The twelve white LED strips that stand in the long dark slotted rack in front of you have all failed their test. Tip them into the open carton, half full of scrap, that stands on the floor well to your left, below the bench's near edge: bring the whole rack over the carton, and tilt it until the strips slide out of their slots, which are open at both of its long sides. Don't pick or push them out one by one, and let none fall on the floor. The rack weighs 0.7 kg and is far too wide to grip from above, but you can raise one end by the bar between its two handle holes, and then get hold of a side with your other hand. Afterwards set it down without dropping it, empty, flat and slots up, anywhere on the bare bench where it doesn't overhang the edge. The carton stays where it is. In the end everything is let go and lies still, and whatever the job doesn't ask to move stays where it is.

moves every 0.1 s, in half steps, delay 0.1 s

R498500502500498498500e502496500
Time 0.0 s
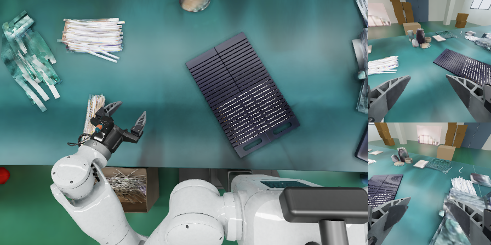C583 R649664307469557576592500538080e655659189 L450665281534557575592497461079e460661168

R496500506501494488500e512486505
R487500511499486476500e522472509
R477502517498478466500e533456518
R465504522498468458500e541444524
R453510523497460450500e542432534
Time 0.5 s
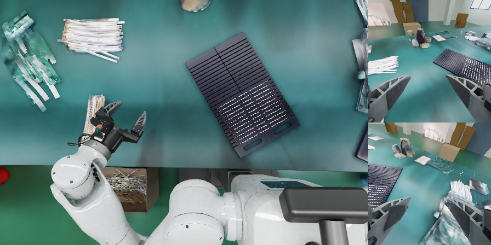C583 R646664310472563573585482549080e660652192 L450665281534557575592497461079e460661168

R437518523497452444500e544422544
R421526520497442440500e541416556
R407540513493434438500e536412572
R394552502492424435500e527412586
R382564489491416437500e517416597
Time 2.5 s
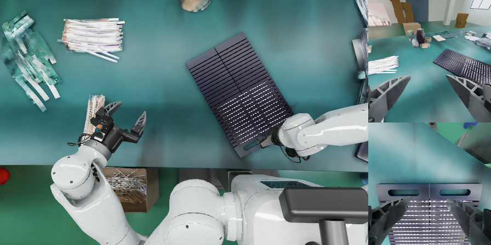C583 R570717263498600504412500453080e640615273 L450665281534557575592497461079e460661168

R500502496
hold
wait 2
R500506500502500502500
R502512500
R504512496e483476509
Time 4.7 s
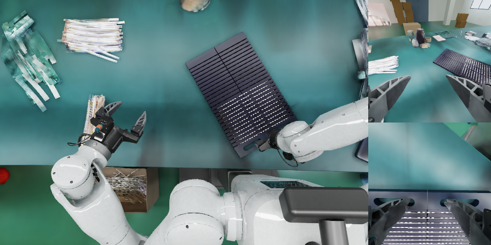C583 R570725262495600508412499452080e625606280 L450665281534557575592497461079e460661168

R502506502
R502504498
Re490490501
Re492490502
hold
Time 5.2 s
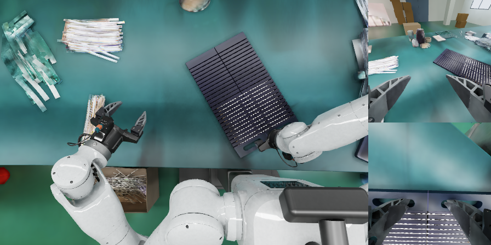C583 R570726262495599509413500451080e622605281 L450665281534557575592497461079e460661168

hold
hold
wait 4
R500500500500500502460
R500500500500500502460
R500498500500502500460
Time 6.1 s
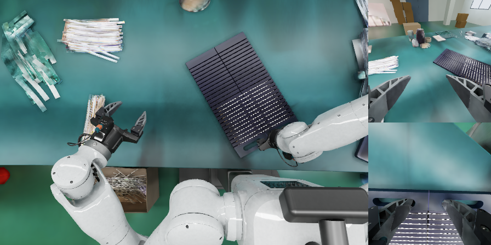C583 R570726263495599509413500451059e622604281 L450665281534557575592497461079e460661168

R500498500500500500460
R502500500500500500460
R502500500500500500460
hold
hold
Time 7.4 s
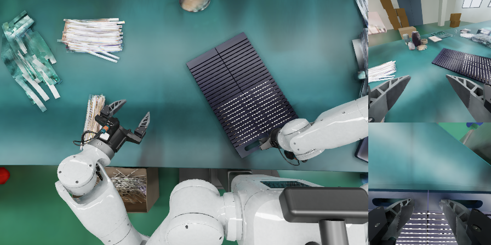C583 R571722262497600505412500452053e623599279 L453668282539553575587506451079e461662168

R496472506496500498490 L520524503510516507500
R496470508496498498490 L520522503510516507500
R496470508496500498490 L520522503510518509500
R494472508496500498490 L520520505512518509500
R494472508496500498490 L522518507512518507500
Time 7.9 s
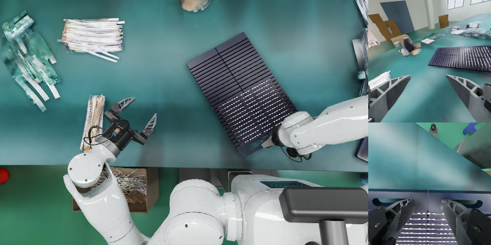C583 R571715263500600500412500452053e623593276 L458673283547549574577518439079e462661167

R494472508496500498490 L522520505512518507500e492492500
R493470510496498498490 L522520505512518509500e490488497
R493470510496498498490 L520522503510518509500
R493472510496500498490 L520522505510518509500
R493472512496500498490 L522520505510518507500
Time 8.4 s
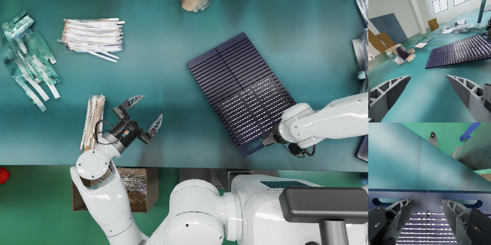C583 R570708263503600494412500452053e624588273 L463678285555545571564531430079e460661168

R493472512496498498490 L522520505512518507500
R491472512496500498490 L520520505512518509500e488494505
R491472512 L522520505512518509500e484490505
R491472512498500500490 L522522503510518509500
R493470514496498498490 L520522503510516507500
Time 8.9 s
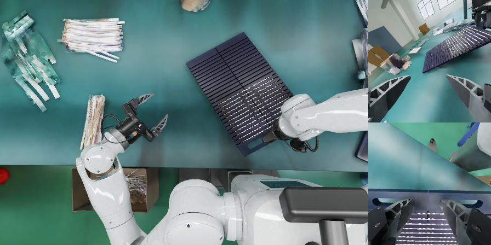C583 R569701264506599489412500452053e624584270 L469682286563542565549544425079e458661170

R491472514496498498490 L520520507512518507500
R491472514496500498490 L520520507512518509500
R489472513496500498490 L522520505512518509500
R489472513496500498490 L522518505512518509500e483496513
R491472514496498498490 L520520505512518509500e481494515
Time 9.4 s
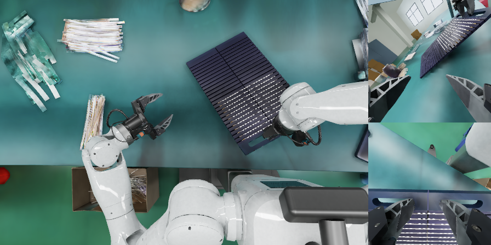C583 R569694266509598483412500452053e623580268 L474687287570540559532556424079e455662174

R491474514 L520520503510516509500
R489476513498500498490 L518518505510514507500
R491482512 L514510505508512504500
R493484512500498500490e498498500 L512510505506510504500
R493484512498498500490 L512512505508512504500
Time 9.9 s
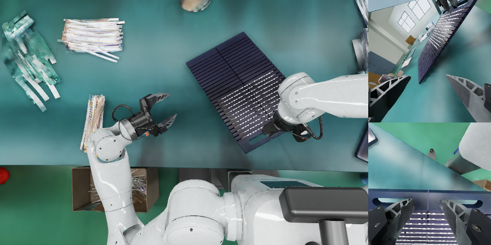C583 R568689268511597480412500452053e622577267 L478691288575540553519564425079e452662177

R491484512 L512512505508512504500
R491488510500500500490 L508508502504506504500
R491488510500500500490 L508506502504506502500
R491488510498500500490 L510506503506508502500
R493488510 L510510505506508504500
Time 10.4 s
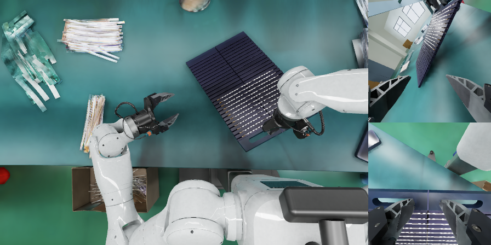C583 R567686269512597477412500452053e621577266 L481694289577540549510568428079e451664180

R493488510500498498490 L508508504504506504500
R493488510 L506506502504506502500
R493490510e504508504 L506504502504506502500
R494492508500500500490e508510506 L506506502504506502500
R492494506 L506504502504504502500
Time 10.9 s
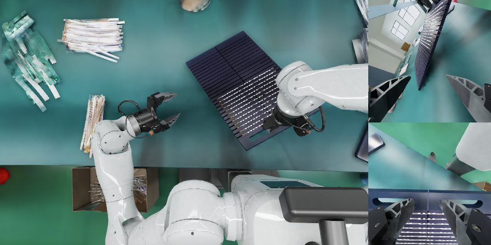C583 R567683270514596476413501452053e620576266 L482695289579541546504571430079e451664182

R494494508 L506506502502504502500
R494492508 L506504502502504502500
R494492508500498500490 L504504502504504502500
R494492508 L504504502
R494494506e506510506 L504504502502504502500
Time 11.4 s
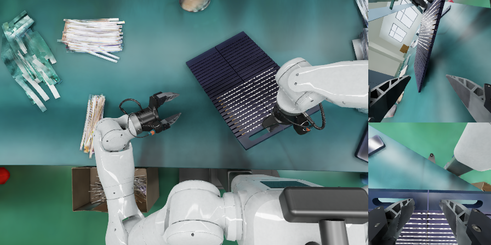C583 R566682270514596474412500452053e621577267 L484696290580541544500573432079e450665184

R494494506e508512508 L504504500
R494494504498500502490 L504504500502504502500
R494494506 L506504500504504502500
R494494506 L504504502504504502500
R494494506500500500490 L504504502502504502500
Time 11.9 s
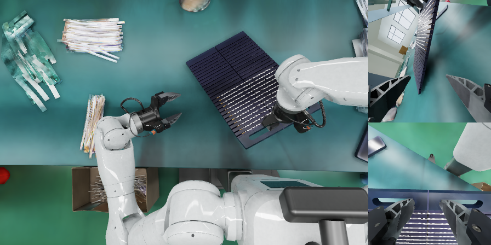C583 R566681271514595473412500452053e621578267 L485697290580542543497575433079e450666185

R494494506 L504504502502504502500
R496496504e506512508 L504502500
R496496504e508514508
R496500502
R496500502
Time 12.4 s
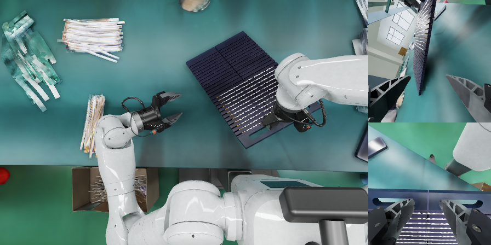C583 R566680271515595473412500452053e622579268 L485698290581542542495575434079e450666186

R496500502
R496500502
R496498502
R498498502
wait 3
L502502504e500502502
L509506513502498496500e502506504
L519510523506496492500e506510506
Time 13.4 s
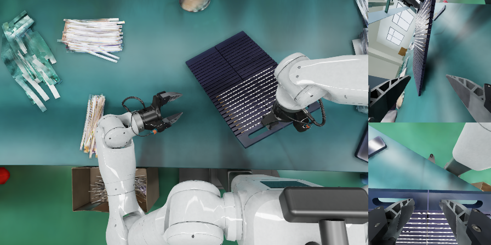C583 R565680272514595474412500452053e622579268 L486698291581541542495576435079e450667186

L528514530508494492500e507514510
L538516536511494491500e509518515
L548518539513496487500e509520519
L558518539515498485500e511522523
L566516536515498485500e513522523
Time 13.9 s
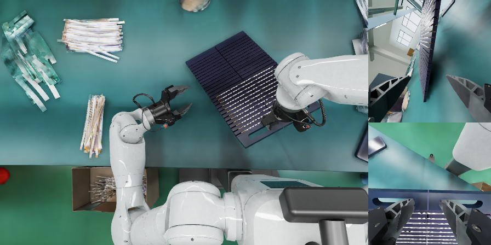C583 R565680272514595474412500452053e622579268 L495702300582529550505582443079e452670190

L573510528517500485500e513522523
L575506520517504485500e513522525
L575504514515506485500e513520527
L572500508515506485500e511518525
L566496502513506487500e511514521
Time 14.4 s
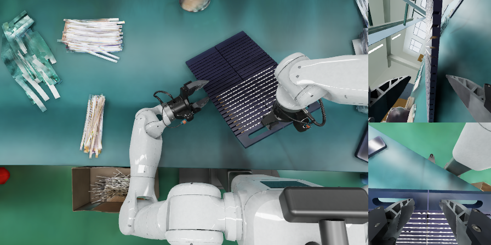C583 R565680272514595474412500452053e622579268 L513703306585510551515589457079e455676196

L556496497511506489500e509512517
L542496496508506492500e507508514
L524500497502504496500e504506508
L508500498e502502504
L502500500
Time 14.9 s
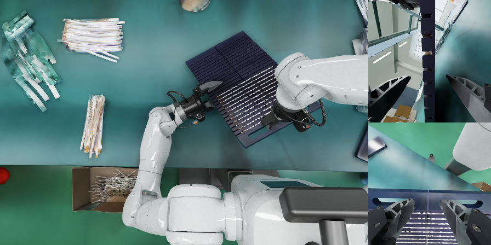C583 R565680272514595474412500452053e622579268 L524702306588500548520591463079e457678199

hold
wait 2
L498500502500500500460
L498500500500500500460
L500500500500500500460
L500500500500500500460
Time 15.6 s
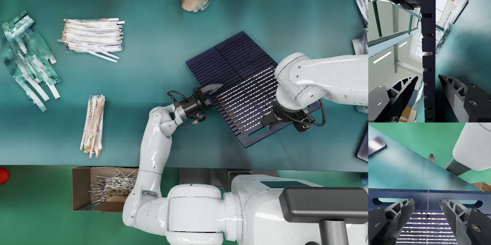C583 R565680272514595474412500452053e622579268 L524702306588500548520591463039e457678199

L500502500500500500467
L500500500500500500485
L500498500502500500488
L500498500502500500488
L500498500500500500488
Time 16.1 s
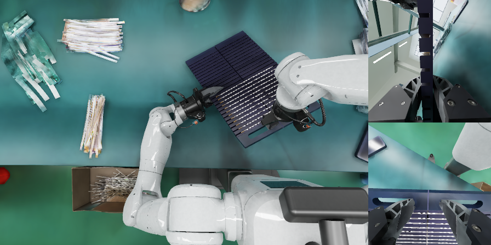C583 R565680272514595474412500452053e622579268 L524703306588500548520591463012e457678199

hold
hold
hold
hold
R500490498500500498520 L500488500506500502490
R502478498500500498520 L500478500514500507490
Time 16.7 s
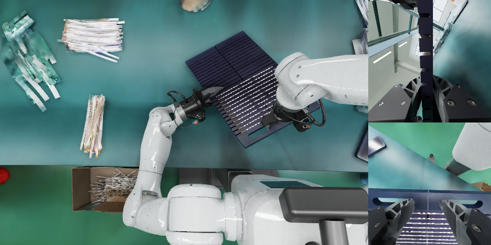C583 R565679272515595473412500452054e622579268 L524702306588501548519591463012e457678199

R500472498500500500516 L498472502516500507490
R500472498e517498491 L500456504516498501490e468476506
R500472500e518502493 L500458504516500501490e458468508
R498472496 L504466498516502505490
R500472498 L504466498516500505490
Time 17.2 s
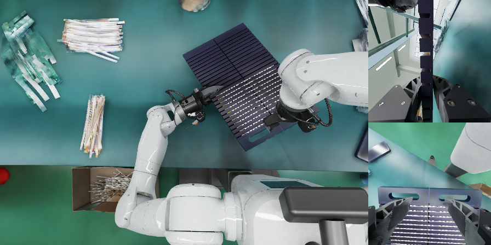C583 R566673271516595473413501451071e624577265 L524698306588502548511596475012e452674199

R500470498 L500458504516498503490e474476505
R500482500 L498472504510498499490e475478509
R500494502 L502486498
L504492500
L500490502
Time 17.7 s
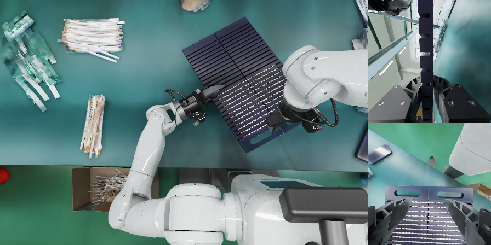C583 R566669270515595473413500451071e625574263 L524693306588502548508598483012e449671199

L500490502
L500490504
L500492502
L500494502
L500496500
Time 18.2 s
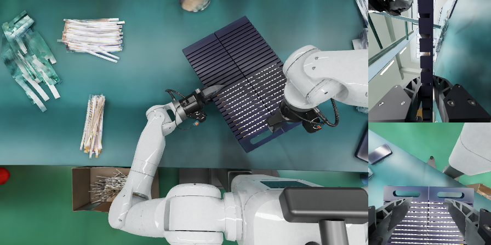C583 R566668270515595473413500451071e625574263 L524693306588500548509598483012e449672199

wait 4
L494496504502496498490e502502496
L471492512504486494490e515508477
L437490519505468488490e533514452
L397494518507452484490e548512425
L356504502509440488490e561504405
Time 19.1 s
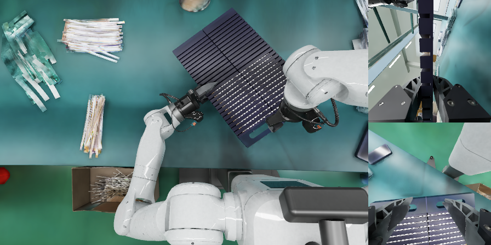C583 R566669270515595473412500452071e625574263 L515690309579492561519598489012e455673192

L317516474506430494490e574490390
L287526438504424502490e583474382
L279528398501424514490e584456387
L289522364497430524490e584442397
L314508347494438530490e579434410
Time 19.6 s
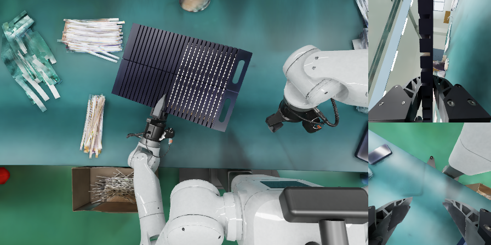C583 R566669270515595473412500452071e625574263 L466693294527486595518598510012e474668166

L350494351492450532490e568434432
L397488378490466528490e551444451
L442490425493480520490e530464472
L478494471497492510490e511484489
L496500496
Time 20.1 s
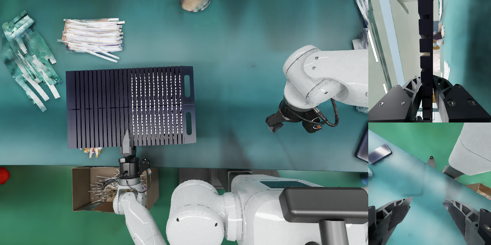C583 R566669270515595473412500452071e625574263 L437691266495492600495600508012e488656152

hold
hold
hold
L494502496500498500490e498496498
L481502481504488494490e502492494
L460506456511474487490e511486491
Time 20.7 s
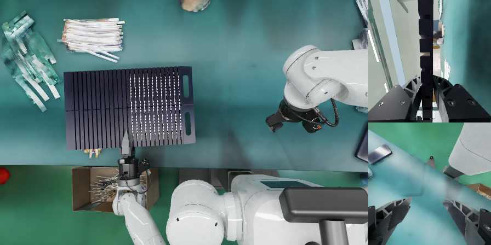C583 R566669270515595473412500452071e625574263 L436690265493491599494599509012e488655151

L444518427513462481490e519482489
L432532398513450479490e523478485
L425544366511440481490e525472485
L429556332505432482490e527470483
L443566301497426486490e531466484
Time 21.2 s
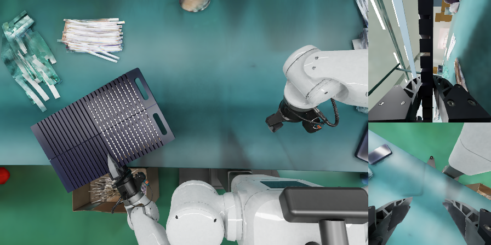C583 R566669270515595473412500452071e625574263 L418695239448481583503597523012e493650149

L464568280488424491490e531466486
L491560269480428497490e529466488
L517548271474432499490e529466490
L536534284468438500490e527466489
L549518312466450500490e522470493
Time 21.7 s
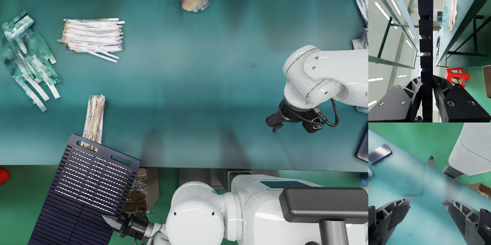C583 R566669270515595473412500452071e625574263 L412708180406490532493599510012e501642145

L551506347470460500490e518474495
L542498388474472501490e514480497
L528498435482486501490e508488498
L511498475492496500490e502494498
L502498494
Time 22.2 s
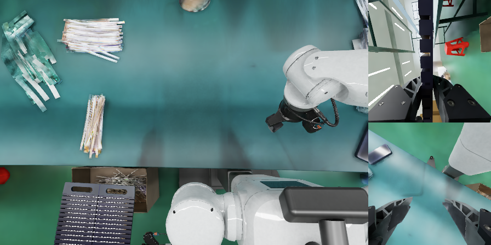C583 R566669270515595473412500452071e625574263 L421709150400493505492599489012e505638144

hold
L500500496
L500500496
L500500496
hold
hold
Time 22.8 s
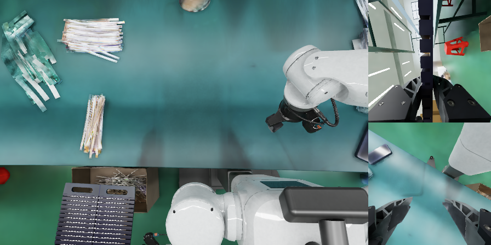C583 R566669270515595473412500452071e625574263 L422709150400493505493599488012e505637144

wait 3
L498512500500500498490e500506502
L490542503503498488490e498518504
L479582511505494476490e494532508
L475612519508494468490e491546512
L477630525510494465490e489556517
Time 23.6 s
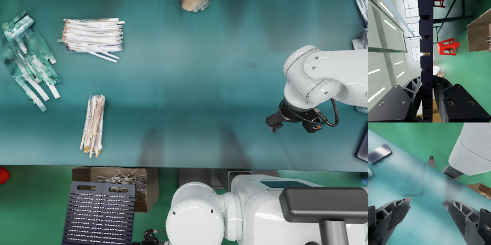C583 R566669270515595473412500452071e625574263 L420722151400507503507599489012e504641145

L482636531512492463490e489558519
L488630535512492463490e489556521
L494612538510494468490e491548522
L496584532509496476490e491538518
L497550524507498484490e493524512
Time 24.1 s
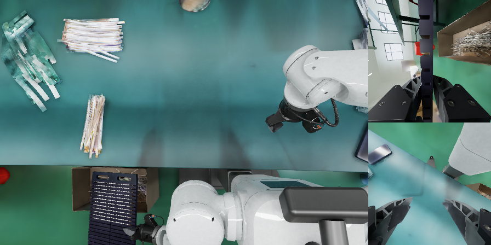C583 R566669270515595473412500452071e625574263 L418755157408540499540592498012e502653150

L495518512e498510506
L494502506
L494498504
L496498504
L496498504
L496498506
L498500504
L498500504
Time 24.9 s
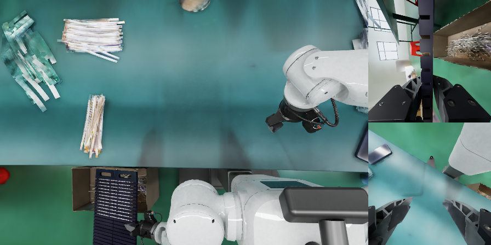C583 R566669270515595473412500452071e625574263 L417759159410544499544590500012e501655151

hold
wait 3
L500502500499500484490
L502502500500500466490
L500494496500500462490
L498492496498502462490
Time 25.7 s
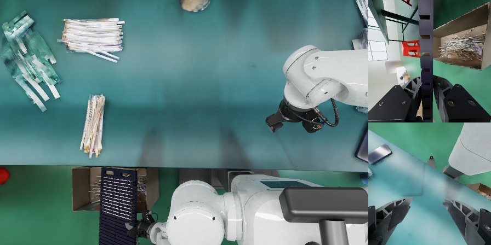C583 R566669270515595473412500452071e625574263 L418761160419559499559581501012e498649148

L498494498498502462490
L498494496498500464490e473452488
L498494494498500462490e476460493
L498494494500500462490
L492492496499500480490
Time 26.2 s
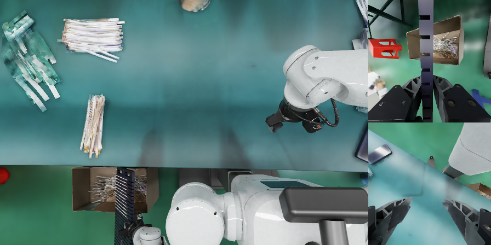C583 R566669270515595473412500452071e625574263 L419761160446584500584554501012e490637145

L494494494
L504500494
L506502494
L506502494
L504502494
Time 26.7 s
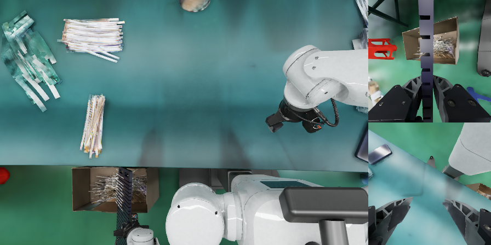C583 R566669270515595473412500452071e625574263 L418760160450587500587550500012e487635145

L504502494
L504500494
L504500496
hold
hold
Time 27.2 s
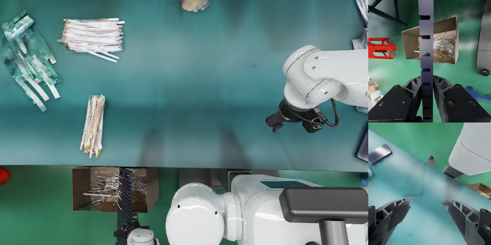C583 R566669270515595473412500452071e625574263 L418760159450587499587550500012e487634144

hold
hold
hold
hold
hold
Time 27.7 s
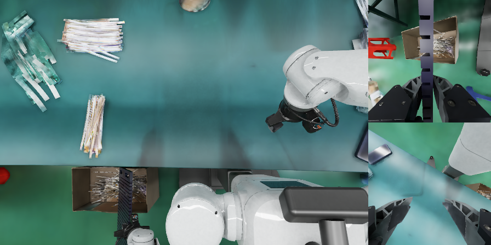C583 R566669270515595473412500452071e625574263 L418760160450587499587550500012e487634144

hold
hold
hold
hold
hold
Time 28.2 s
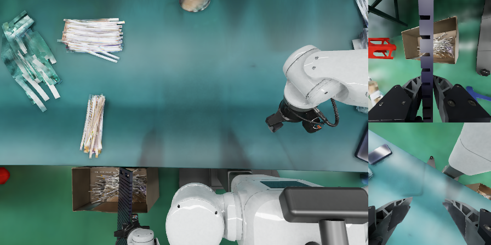C583 R566669270515595473412500452071e625574263 L418760160450587499587550500012e487634144

hold
hold
hold
hold
hold
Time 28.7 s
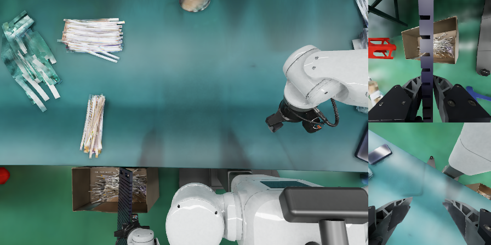C583 R566669270515595473412500452071e625574263 L418760160450587499587550500012e487634144

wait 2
L496500498500500502490e502502500
L490494493500500508490e504502500
L481486489497502516490e508502498
L475480483495502522490e510502499
L473472478494502528490e514504499
L471464476494502532490e518504499
